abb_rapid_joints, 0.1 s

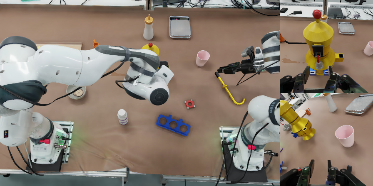R joints -40 -12 31 -162 78 121 -112, 366 -413 143, 21 76 -61, 69 -56 -46, 33. L joints -82 13 7 -119 55 126 -118, 285 -25 222, 72 5 -69, 7 -100 0, 46. Camera -285 17 1158, 44 2 -90, 3 -100 -1
T_ROB_R: MoveAbsJ [-39.8,-11.9,30.9,-162.3,78.2,120.9,-111.6], vmax, fine, tool0;
T_ROB_R: g_MoveTo 33.2;
T_ROB_L: MoveAbsJ [-82.5,12.9,6.8,-118.9,54.5,125.6,-118.0], vmax, fine, tool0;
T_ROB_L: g_MoveTo 46.1;

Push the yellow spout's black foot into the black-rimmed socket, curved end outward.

T_ROB_R: MoveAbsJ [-40.4,-16.3,28.7,-167.0,74.8,124.5,-106.9], vmax, fine, tool0;
T_ROB_R: g_MoveTo 33.7;
T_ROB_L: MoveAbsJ [-82.4,11.2,6.5,-120.4,53.6,125.3,-116.7], vmax, fine, tool0;
